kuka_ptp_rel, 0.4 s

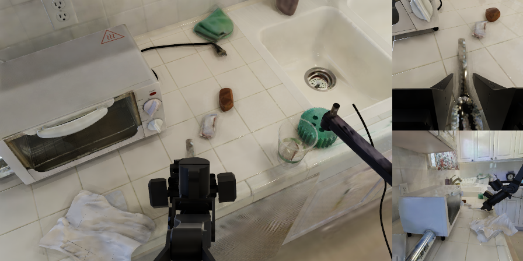R joints -20 99 33 26 -5 -4, 380 -123 25, 74 -19 -65, -24 -97 1, 31. Camera -8 -22 808, 54 -16 -82, -32 -95 -2

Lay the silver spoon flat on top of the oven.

PTP_REL {A1 0.05, A2 2.13, A3 -0.21, A4 2.37, A5 0.04, A6 0.04}
GRIP(31.1)
